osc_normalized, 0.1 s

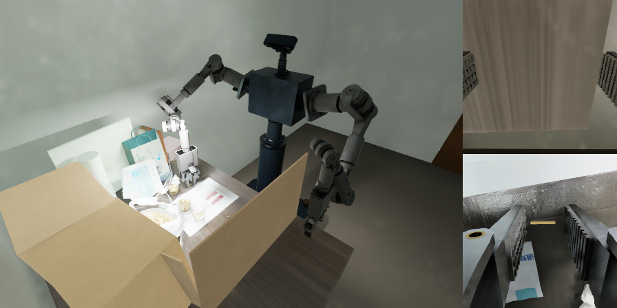R 470 -147 15, 0 0 -100, 99 -15 0, 29. L 365 449 78, -4 3 -100, -100 1 4, 81. Camera 969 581 779, -61 -55 -56, -67 74 0

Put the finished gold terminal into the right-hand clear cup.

[0.000, 0.000, 0.000, 0.000, 0.000, 0.000, 0.28, 0.000, 0.000, 0.000, 0.000, 0.000, 0.000, -1.00]
